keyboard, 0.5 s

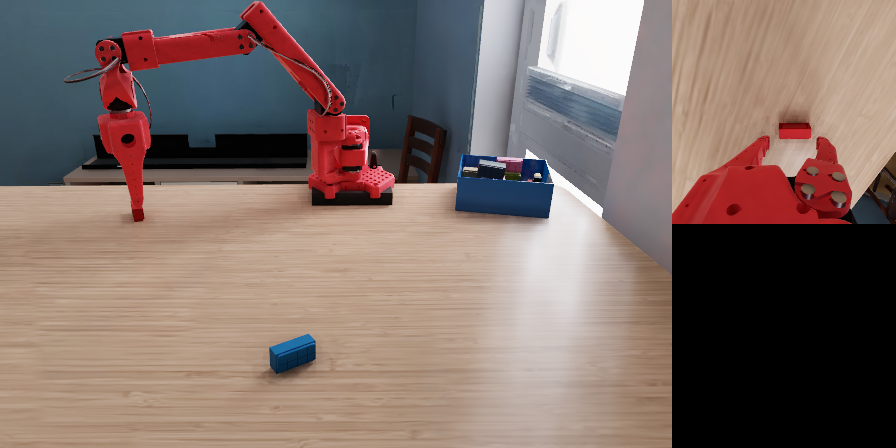R -229 204 586, 2 100 1, -39 0 92, 41. Camera 238, 0 38 92, 100 0 0

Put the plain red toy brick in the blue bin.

> a2 f10 j2
